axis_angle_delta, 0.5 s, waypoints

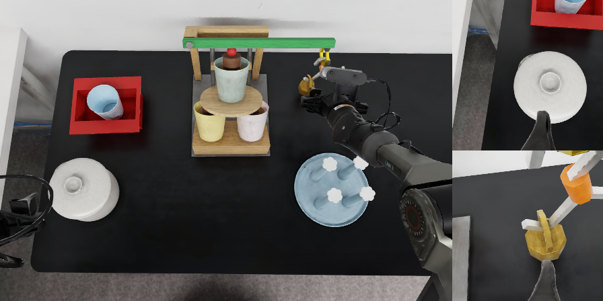R 503 -249 112, 69 -2 -72, -11 -99 -7, 56. L 228 314 327, 55 4 -83, 8 -100 0, 57. Camera 149 -6 859, 28 -1 -96, -2 -100 0

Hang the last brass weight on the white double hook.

right position: -1.6 -6.8 4.2; rotation: -0.23 0.36 0.90 25.4; gripper: 5.7
left position: 0.0 0.0 0.0; gripper: 5.8
